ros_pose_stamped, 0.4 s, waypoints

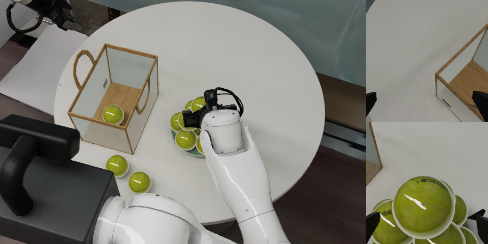R 466 -186 176, 66 30 -69, 43 -90 1, 91. L 582 239 307, 42 -42 -81, -71 -70 0, 87. Camera -200 -302 1165, 52 14 -84, 27 -96 1
right_pose: {position: {x: 0.4660, y: -0.1856, z: 0.1758}, orientation: {x: -0.896, y: -0.204, z: -0.386, w: 0.080}}
right_gripper: {position: 0.0909}
left_pose: {position: {x: 0.5820, y: 0.2393, z: 0.3074}, orientation: {x: 0.877, y: -0.367, z: 0.286, w: 0.117}}
left_gripper: {position: 0.0867}

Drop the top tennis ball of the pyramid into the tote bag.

right_pose: {position: {x: 0.4897, y: -0.1732, z: 0.1504}, orientation: {x: -0.897, y: -0.203, z: -0.384, w: 0.082}}
right_gripper: {position: 0.0861}
left_pose: {position: {x: 0.5819, y: 0.2395, z: 0.3073}, orientation: {x: 0.877, y: -0.367, z: 0.286, w: 0.118}}
left_gripper: {position: 0.0881}
